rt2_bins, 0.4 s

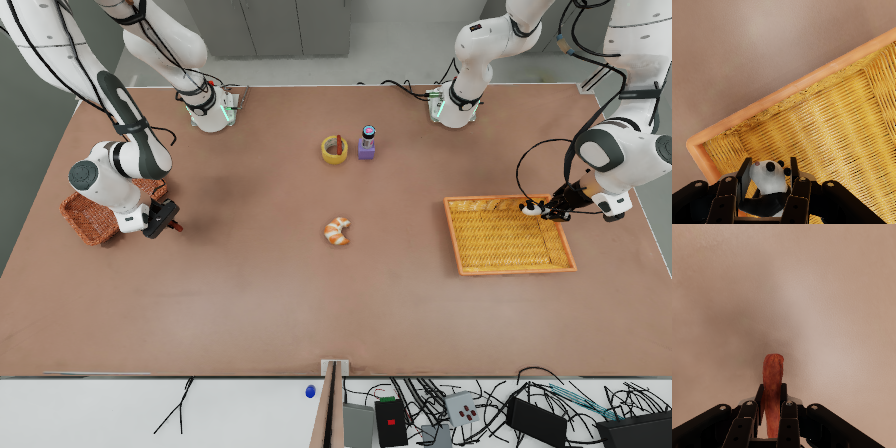R 510 -575 64, 0 -2 -100, 87 -50 1, 19. L 488 740 98, 2 -2 -100, 90 -43 2, 41. Camera 822 25 938, -33 -1 -94, 0 100 -1

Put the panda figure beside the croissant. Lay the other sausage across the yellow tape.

0 128 128 128 128 128 128 217 128 128 128 127 128 127 253
